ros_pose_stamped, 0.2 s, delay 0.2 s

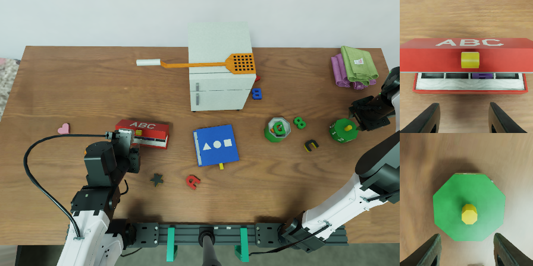R 363 -518 101, 4 -18 -98, -96 -28 1, 41. L 265 243 120, 73 -8 -68, -13 -99 -2, 39. Camera 67 33 794, 34 -1 -94, 0 -100 1
right_pose: {position: {x: 0.3627, y: -0.5181, z: 0.1014}, orientation: {x: 0.798, y: -0.596, z: 0.072, w: 0.060}}
right_gripper: {position: 0.0406}
left_pose: {position: {x: 0.2646, y: 0.2433, z: 0.1199}, orientation: {x: 0.914, y: -0.064, z: 0.401, w: 0.016}}
left_gripper: {position: 0.0393}

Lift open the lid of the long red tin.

right_pose: {position: {x: 0.3628, y: -0.5182, z: 0.1013}, orientation: {x: 0.798, y: -0.595, z: 0.072, w: 0.060}}
right_gripper: {position: 0.0417}
left_pose: {position: {x: 0.3033, y: 0.2360, z: 0.1115}, orientation: {x: 0.893, y: -0.053, z: 0.446, w: 0.026}}
left_gripper: {position: 0.0402}
